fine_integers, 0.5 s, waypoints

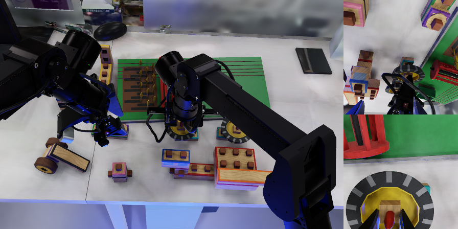R 410 -22 63, 22 2 -98, 8 -100 0, 19. L 339 112 156, 15 -48 -87, 95 30 -1, 46. Camera -10 8 700, 57 0 -82, 7 -100 5
41048,-2210,6340,-31112,-1199,-3435,1934,33874,11243,15629,15853,21757,-4311,4597

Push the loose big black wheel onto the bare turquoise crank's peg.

39981,-2885,2070,-31677,-1471,-2329,0,33901,11236,15643,15849,21750,-4307,4648
